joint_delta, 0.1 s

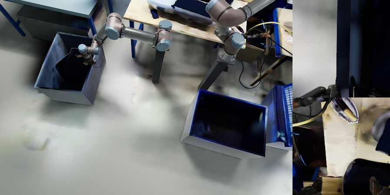R joints 44 -127 111 -94 -70 -41, 373 -369 1140, 47 0 -88, 2 100 1, 87. L joints 188 -12 65 -141 -95 95, -217 1017 400, 10 -4 -99, -7 100 -4, 20. Camera -1162 218 2044, 39 7 -92, 24 -97 3

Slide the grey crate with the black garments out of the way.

R500500500500500500501 L500509472514499502480
